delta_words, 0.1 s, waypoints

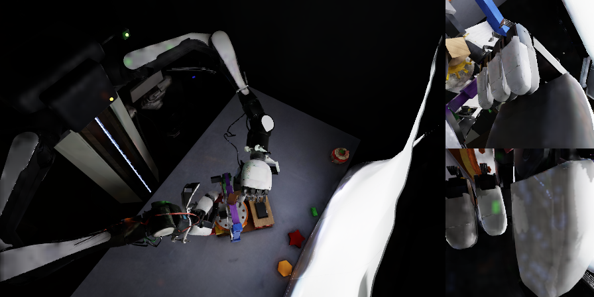R -21 777 252, 59 19 78, -5 -96 27, 18, tips 12 92 76, 10 48 81, 20 75 15, 38 74 5, 55 71 -2. L 49 777 261, -64 72 -28, 11 -27 -96, 15, tips 23 -91 74, 22 -48 74, 18 -72 14, 37 -71 2, 52 -70 -7. Camera 951, 0 87 49, 100 0 0

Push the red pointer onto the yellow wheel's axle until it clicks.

R right 8 tipaway 0 close 18t500500500i500500500 L left 3 near 1 tipaway 0 close 15t500500500l500500500
